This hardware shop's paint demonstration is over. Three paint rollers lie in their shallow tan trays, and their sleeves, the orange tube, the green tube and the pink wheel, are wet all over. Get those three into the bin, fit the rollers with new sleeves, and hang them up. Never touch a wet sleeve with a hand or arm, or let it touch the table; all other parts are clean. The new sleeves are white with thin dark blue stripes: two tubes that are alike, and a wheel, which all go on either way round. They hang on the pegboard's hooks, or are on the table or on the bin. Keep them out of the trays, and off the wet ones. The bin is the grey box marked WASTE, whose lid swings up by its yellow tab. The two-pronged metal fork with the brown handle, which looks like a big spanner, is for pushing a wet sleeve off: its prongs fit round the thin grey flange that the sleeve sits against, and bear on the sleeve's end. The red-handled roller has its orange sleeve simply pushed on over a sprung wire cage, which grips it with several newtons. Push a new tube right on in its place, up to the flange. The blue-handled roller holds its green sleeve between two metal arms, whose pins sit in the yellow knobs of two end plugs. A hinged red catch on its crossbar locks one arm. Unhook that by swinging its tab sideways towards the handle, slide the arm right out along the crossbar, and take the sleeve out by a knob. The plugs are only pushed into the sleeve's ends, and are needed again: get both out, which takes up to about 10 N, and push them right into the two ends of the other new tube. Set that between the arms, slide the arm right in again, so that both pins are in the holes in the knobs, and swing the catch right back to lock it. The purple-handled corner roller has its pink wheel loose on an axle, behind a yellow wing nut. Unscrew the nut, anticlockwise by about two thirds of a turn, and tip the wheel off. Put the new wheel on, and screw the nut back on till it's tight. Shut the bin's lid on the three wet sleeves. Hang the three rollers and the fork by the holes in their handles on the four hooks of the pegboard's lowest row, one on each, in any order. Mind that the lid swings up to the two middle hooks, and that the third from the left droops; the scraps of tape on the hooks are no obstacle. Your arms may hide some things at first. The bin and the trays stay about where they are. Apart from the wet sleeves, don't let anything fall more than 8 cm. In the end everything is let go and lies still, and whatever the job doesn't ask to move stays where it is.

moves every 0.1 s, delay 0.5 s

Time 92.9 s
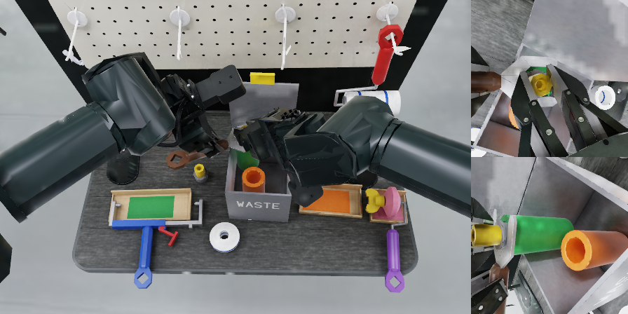C559 R494667365459569559418500443023e576602280 L479676358533593514532504405022e421599283

hold
hold
hold
L487502495
L475502491
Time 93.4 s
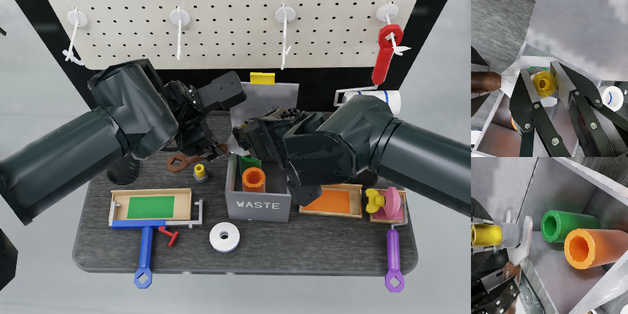C559 R494666365459569560418500443023e576602280 L479677358532594515532504405022e421600282

R506500499500502500490 L465496490503504503490
R511500497500505500490 L466490490507510506490
R517500495500508500490 L478480493512520501490
R520500494499510500490 L487475495515527495490
R520499495499509501490 L486475496517528493490
R518499496500508501490 L485477495517527492490
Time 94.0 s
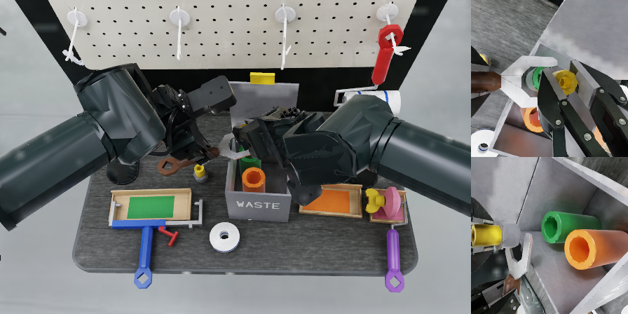C559 R496666365460569561416500445023e578602279 L470677355530594516527508404022e411598278

R519499496500509500490 L486478494517526495490
R518499496500509500490 L484480495518525499490
R518498497500508501490 L487481497520524504490
R519499496500508501490 L488481499522522508490e489495491
R519499497500509500490 L492481500522521512490e490493492
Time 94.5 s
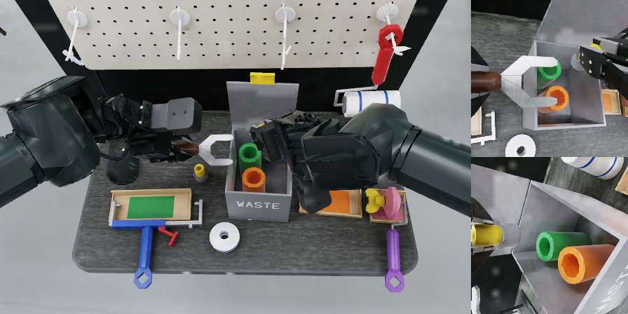C559 R505665364470569566409501458023e583603276 L465665353547585524486534407022e396594271

R517501498499508500490 L496480500523519514490
R516502499499508501490 L500480501524517516490
R517503499500508500490 L501481501524516518490
R516506499500508500490 L504482501523514519490
R515507500500509501490 L505482501524512520490
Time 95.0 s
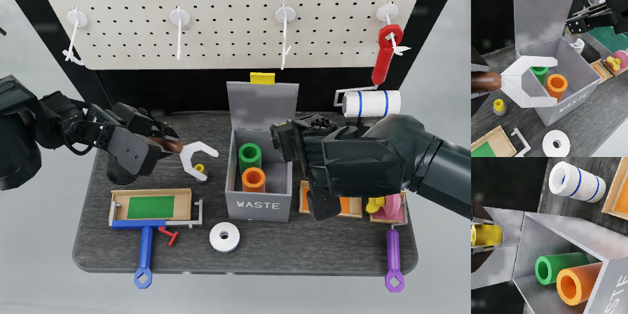C559 R515664363482569570403501474023e588605273 L459656351550581532445558440022e388591265

R515510500500509501490 L508483500525509520490
R516513500499509500490 L509483500526507520490
R517517500499510500490 L513484499526503519490
R515517500500510501490 L514485500526500518490
R513517499500508501490 L520488500523497517490
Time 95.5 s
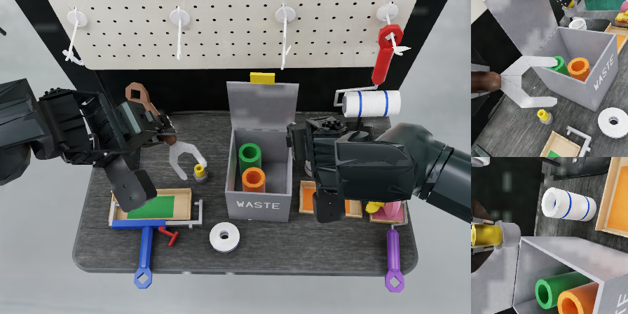C559 R524665363492569572401501489023e591607271 L460648352534576555414549485022e385587263

R513515500500508500490 L520489503521494517490e524520519
R512512506500507500490 L520491504516495514490e525518519
R510510509499505500490 L516495505512495510490
R508508516 L508497504506497505490
R504508520 L504501500
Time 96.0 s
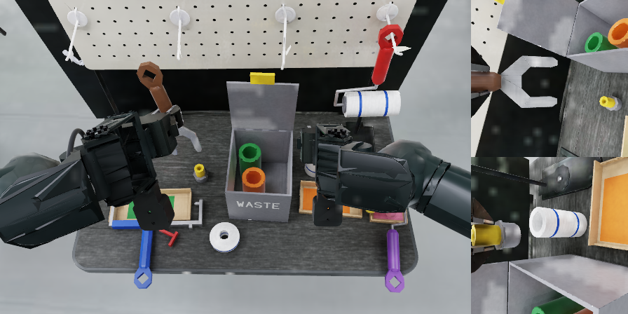C559 R532672364503569572400500505023e590611269 L464638355509550586401516502022e387589264

R502504514e490503503
R503502504
R500502499
R500502499
R500502499
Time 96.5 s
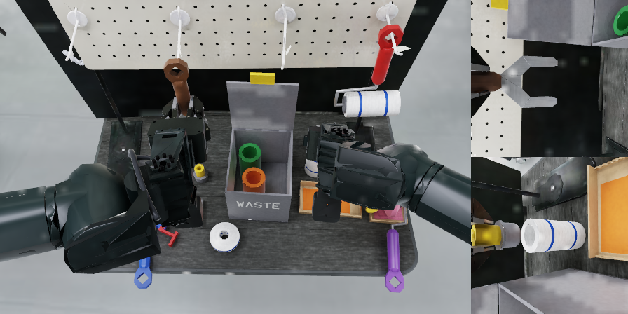C559 R536677370509569572401500512023e587613270 L470635357497534594400500497022e396594271

R500502499
R500502499
R500502499
hold
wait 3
R500503500
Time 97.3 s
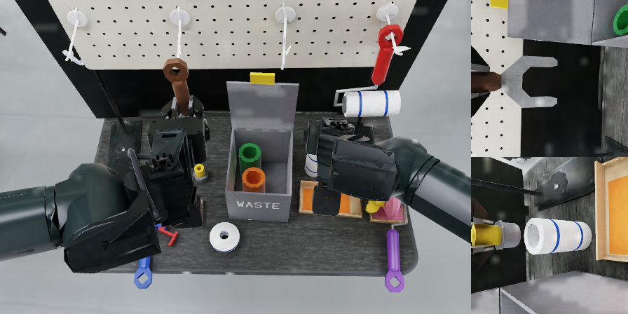C559 R536677371509569571401500513023e585614271 L470635357497534594400500497022e396594271

R499506500501500500490
R499508499
R499509498501500500490
R499508499
R499508499
R500508499
R500508499
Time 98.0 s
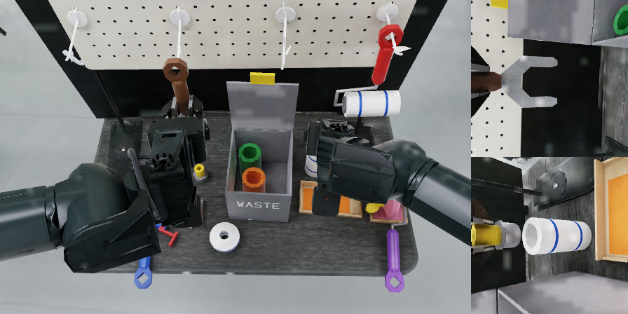C559 R536679371509569572401500513023e584615270 L470635357497534594400500497022e396594271

R499507499
R499507499
R500507500
R500509499
R500506499
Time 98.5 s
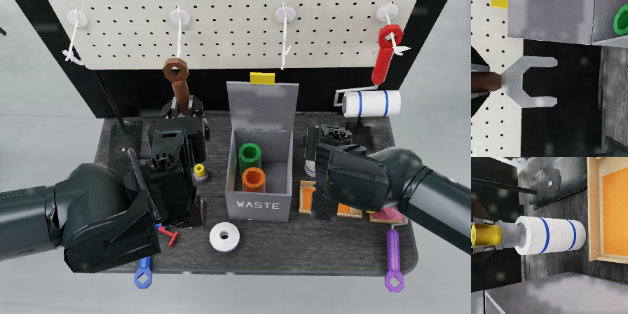C559 R536682371509568573401500513023e583616270 L470635357497534594400500497022e396594271

R500507499
R500507500
R500509499
R500508498
R500511497
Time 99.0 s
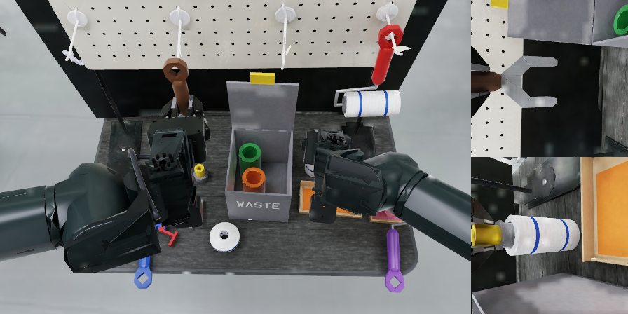C559 R536685371509568573401500513023e582617270 L470635357497534594400500497022e396594271

R500514496
R500500500500500500490
R500500500
hold
hold
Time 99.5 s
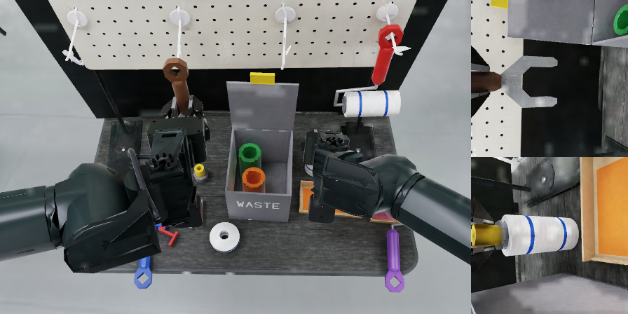C559 R536686373509567574401499513023e581618270 L470635357497534594400500497022e396594271

hold
hold
R500503496498500500490 L500501506
R501504493496500500490 L500501512501500501490
R501506492496500499490 L502501515
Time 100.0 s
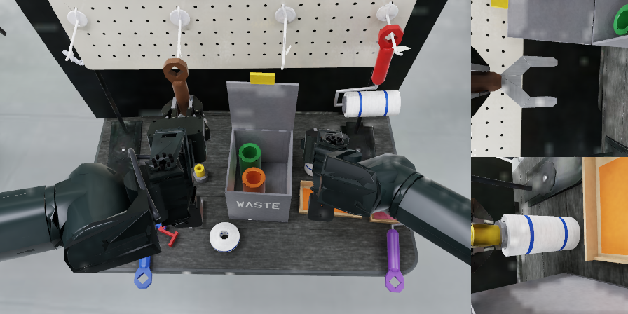C559 R536686373509566574401499513023e580618270 L470635357497534594400500497022e396594271

R501508495497500499490 L503501515
R500509496 L501503515
R500511495498500500490 L501504515
R500512494 L501505514
R500515492497500500490 L502504514
R500514492497500500490 L502503515
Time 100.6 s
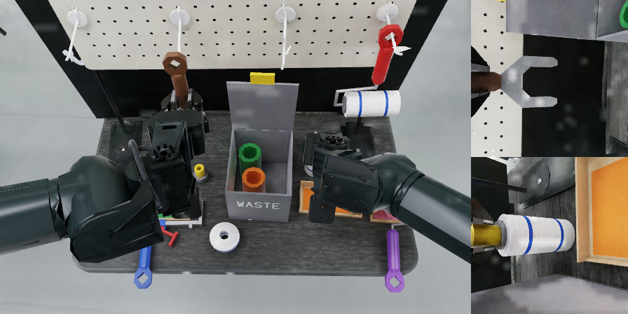C559 R536688371510570571401500513023e580618270 L469636362496534594400499496022e398594272

R500514491497499500490 L502502514
R501513491497499500490 L502500509
R501511492 L503500507
R501509493498500499490 L503501507
R501507494 L503502507
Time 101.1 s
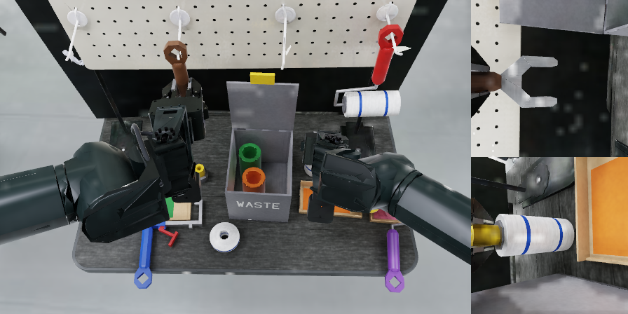C559 R536688372510569571401499514022e580618270 L469637370496534594400499496022e400595274

R501506495 L502501505
R501503496500500499490 L503503502
R501501497 L503505501
R501500499 L504506500
L503505499
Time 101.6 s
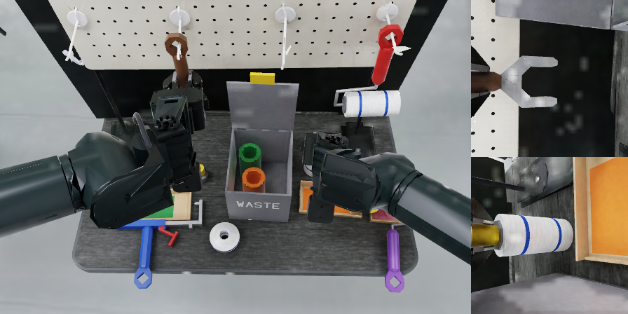C559 R536688372509570571401499514022e580618270 L468638374496533594400499496022e402595275

L503503499
L503502499
L503501499
L503501499
L503502499
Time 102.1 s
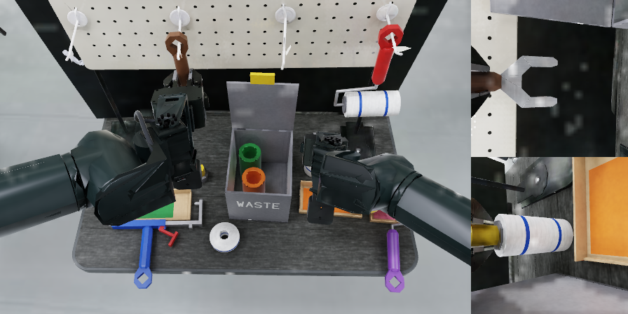C559 R536688371510570571401500513022e580618270 L468639375496533594400499496022e403595276

L503502499
L503501499
L503501499
L503502499
L503502498
L503501499
L503501499
L503502499
L503502498
L503501499
L503501499
L503502499
L503502498
L503502498
L503501499
L503501499
L503502499
L503502498
L503501498
L503501499500501500528
L503502499500501500528
L503502499500501500524
L502502499500501500507
L502502499
L502502499
L502502498
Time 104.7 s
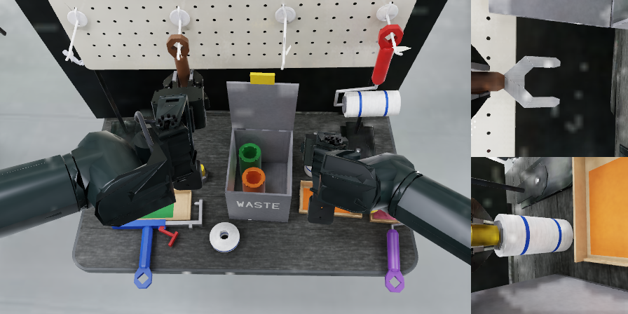C559 R536688371510570571401500514022e580618270 L469639375496533594400499496045e403596276

R500491499 L502498486
R500482498 L502493473
R497469496 L502492463498499497500
R494461495502499502490 L501492459497499494500
R494472497502499502490 L500507472492495484500
R495485501 L497523486486490475500
R496493502 L496530496485487472500
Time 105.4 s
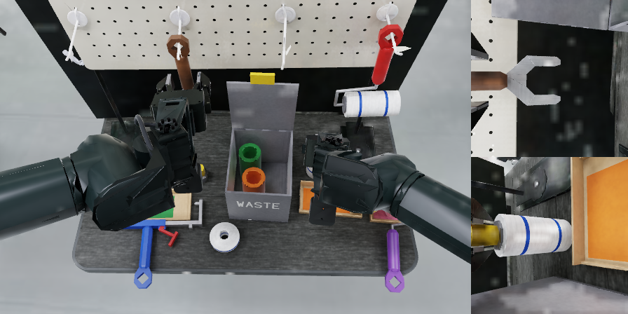C559 R537685369511571570401502514022e582617270 L469637368496534594400500496048e401596274

R497494503 L494531501486485473500
R497494503 L495531502486484474500
R497495503 L498530501486483473500
R497495503 L498530500487483473500e508529491
R497495503 L497530499487483473500e508529489
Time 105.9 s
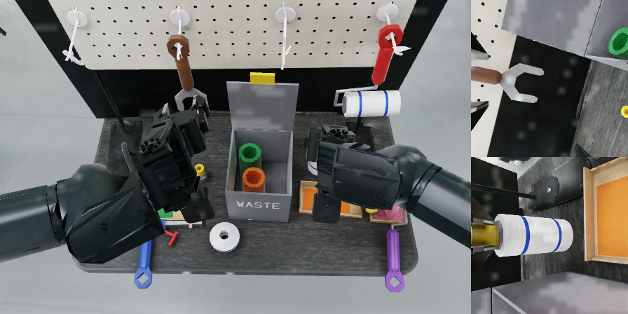C559 R537678367510570570401501514022e586615269 L468644360497551586408533477048e397601269

R497495503 L496531498486482473500
R497495503 L496530499486482473500
R497495503 L497530499487483474500
R498497502 L496529499487483474500
R498498501 L496529499486482473500
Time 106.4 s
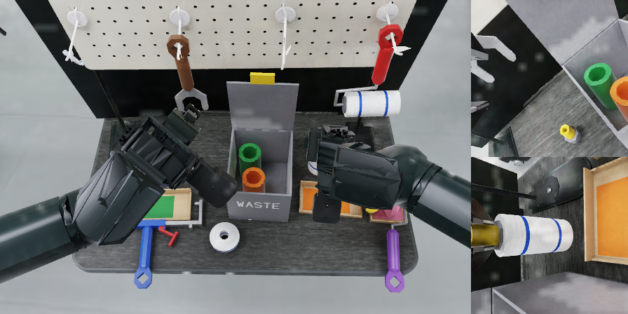C559 R537678367510570570401501514022e586615269 L465658360502569572440559445048e400611266

L495529499486481473500
L495529499487481474500
L495530499487481474500
L495529498487481474500
L495527498488481475500
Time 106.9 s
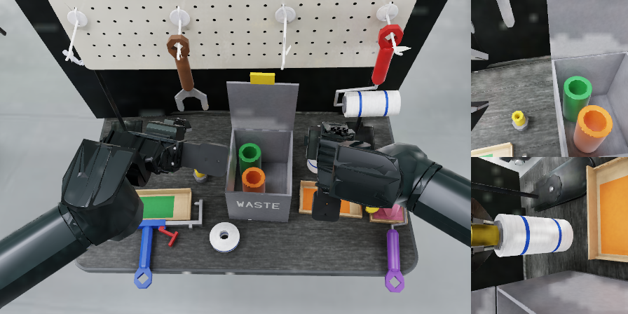C559 R536677368510570571401500514022e586614269 L463672360519580557492559419048e403622261

L496524498489483478500
L496522498491485481500
L497518498493487484500
L497516497493489486500
L499513498494491488500
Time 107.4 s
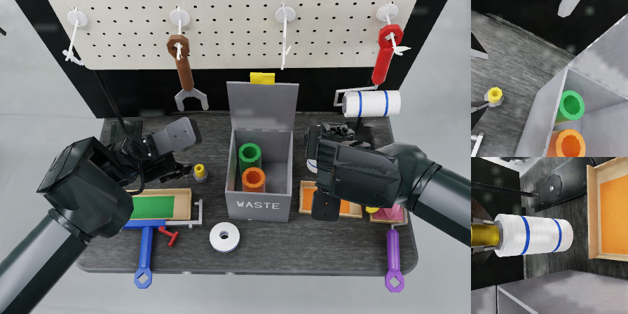C559 R536677368510570571401500513022e586614269 L461686359539578548543531415048e409631255

L499511499495492490500
L500507499498496494500
L500503500
hold
L502500500
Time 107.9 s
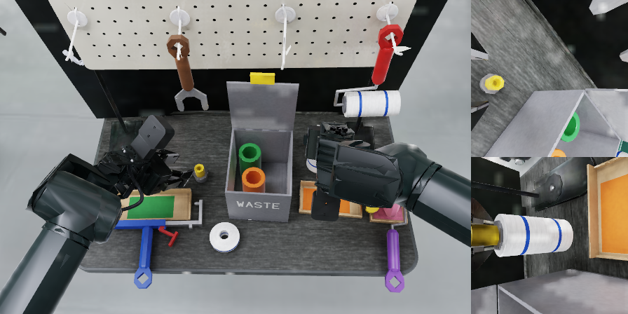C559 R536677368510570571401500513022e586614269 L459694359550572548565505425048e414637251

L502500500
L502500500
L502500500
L502500500
L502500500
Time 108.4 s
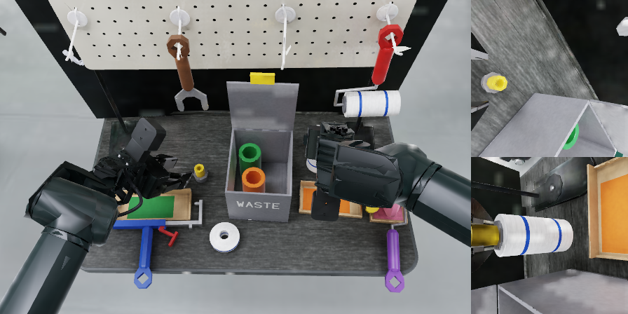C559 R536677368510570571401500513022e586614269 L459696359552570549568500427048e416638251

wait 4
L508510506
L515520511
L517521511
L514518511
L512515511
L511514510
L506508506499500501460
L502502502499500501460
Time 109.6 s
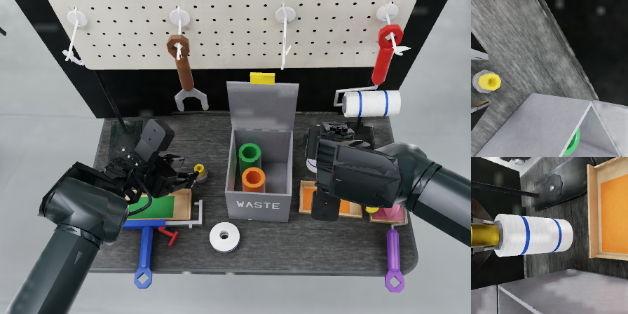C559 R536677368510570571401500513022e586614269 L464702362552570549568500427048e421637255

L500499501500500500462
L500500500500500500477
L500500500500500500477
L500500500500500500477
L500489500
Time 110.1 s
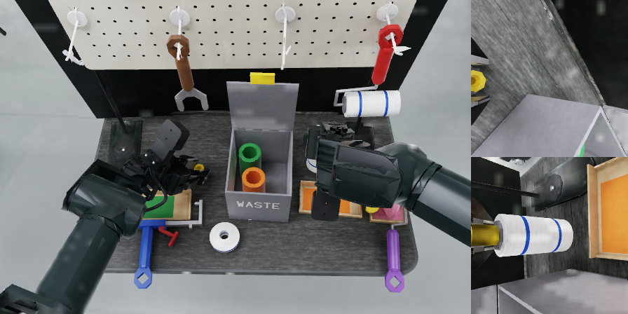C559 R536677368510570571401500513022e586614269 L468707366552570548568500427023e428635260

L500478500
L499471501e481498496
L499471500e481497498
L497483500
L500493501
hold
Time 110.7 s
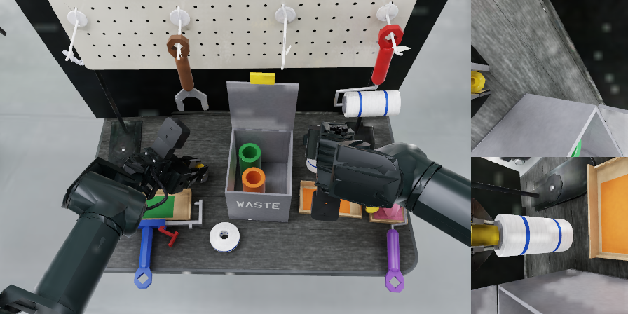C559 R536677368510570571401500513022e586614269 L468703366552571548569499427023e426635260

hold
hold
hold
hold
hold
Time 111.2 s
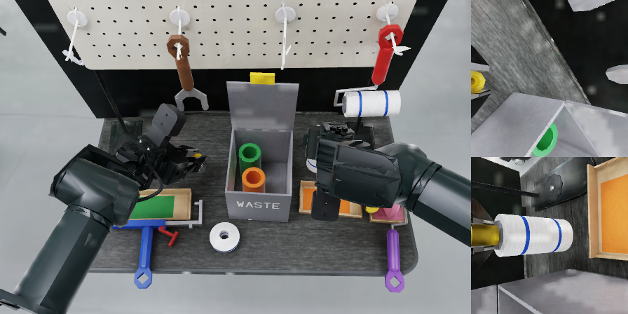C559 R536677368510570571401500513022e589614268 L468696366552570549568500427023e421635258

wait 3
R502491492501498503490 L497497496501500495490
R503481485502495506490 L494494491501501490490
R507474482503494509490 L489493487501500486490
R505470481503493511490 L489491486501500484490
R505463480504492516490 L487490481501500481490
R503458480505490519490 L485488478502499478490
R495463479506488523490 L480486472502498474490
R485469477506487527490 L479484468502498471490
R472488474506487529490 L477483467503498470490
R463500475506488529490 L477484466502497470490
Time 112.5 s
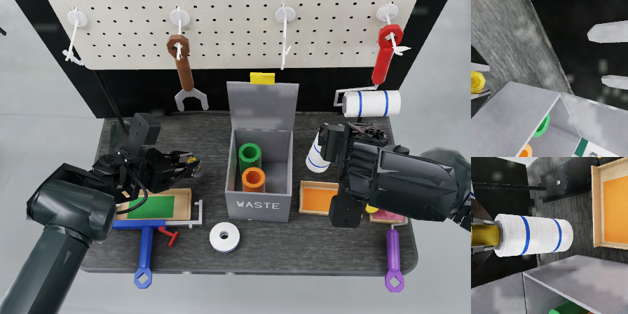C559 R537662360487565575402480501022e602610260 L465691359569553549565484426023e416638250

R456517473504488528490 L479484467501497471490
R454522475504488527490 L480484468502497471490
R455529473503489527490 L480483469503497470490
R457528472503489528490e469544492 L480483467503497469490
R460526472503489527490e464543492 L479484468502497470490
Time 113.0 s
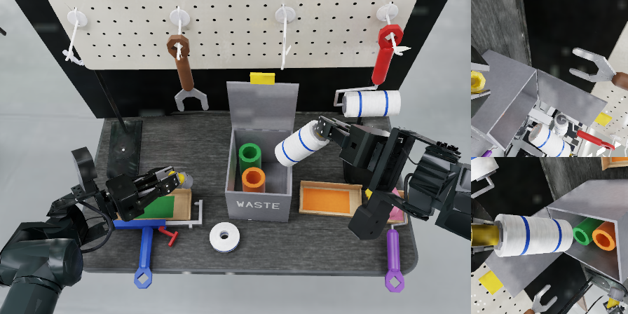C559 R526648349443538573426437475022e612610247 L456680344585508552550458425023e413644235

R465522474504491526490 L480485469502497471490
R468520478504493522490 L487487475502498476490
R469521479503494519490 L494490480502498480490e507503487
R483515488501497510490 L507493491502499489490e504502493
R495510496 L520499497
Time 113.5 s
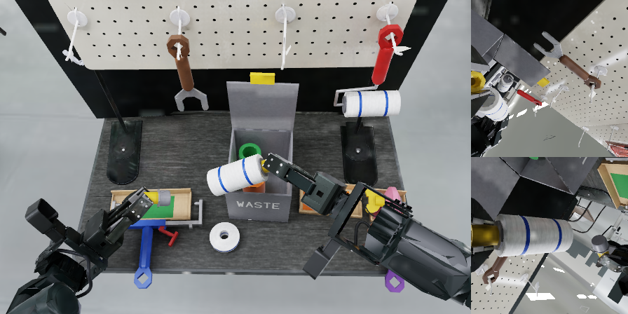C559 R502656335419494558475414456022e601627244 L446669327574460554524441423023e418648224

R502504500 L514498501
R501502500 L506499500
R501502500
R501502500
R501502500
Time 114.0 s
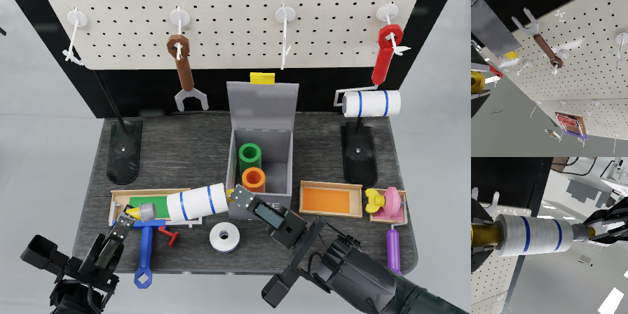C559 R490661328419469550503413450022e586639243 L446664320559440554509439421023e422650218

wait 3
L503501499
L506501499
L507501498
L505499499
L505499500e493498499
L507499500e492498500
L507501499
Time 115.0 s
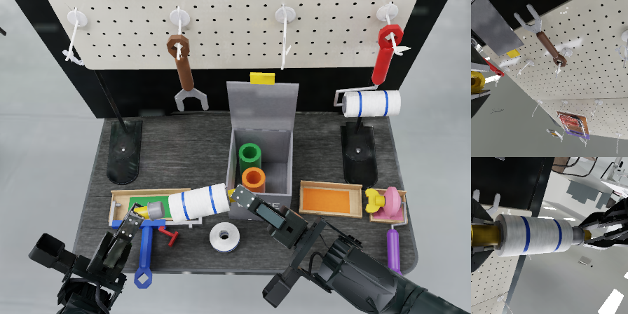C559 R490661328419469550502413450022e586639243 L448664320559439554509439421023e423651218

L506500500
L505498502
L504498501
L505498501
L507498501e494498502
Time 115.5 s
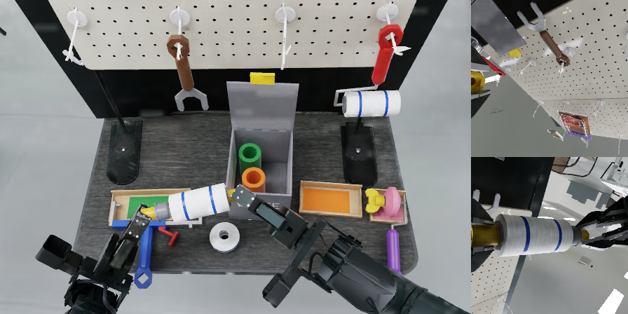C559 R490661328419469550502413450022e586639243 L451664319559439554509439421023e422651218

L506498501e492498502
L504500500
hold
hold
hold
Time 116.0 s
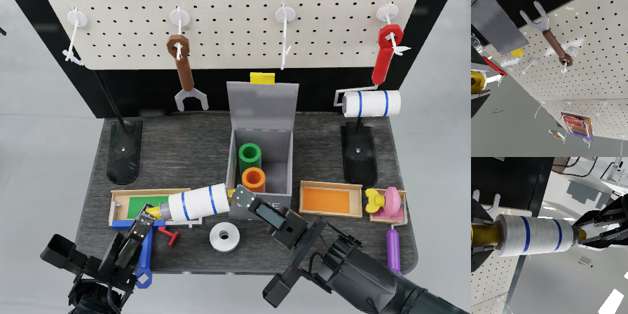C559 R490662328419469550502413451022e586639243 L453664320558439555510439421023e422651218

hold
L505499501
L512498502
L517498503
L518498502
L515498501
R497500497 L512499499e498499502
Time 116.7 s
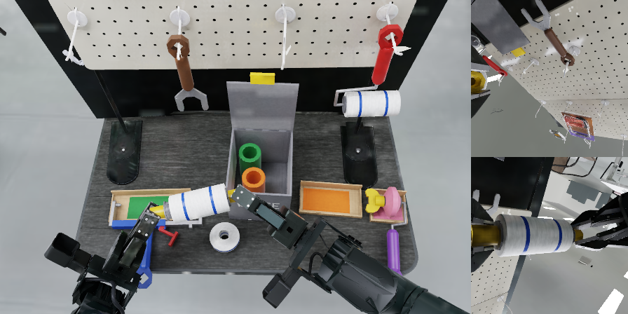C559 R490662328419469550502413451022e586639243 L455664320559440554509439421023e421650219

R496500496 L510499499e497499502
R495501495 L507499498
R494501495 L503499497
R494501495 L502499497
R495500496 L499499497
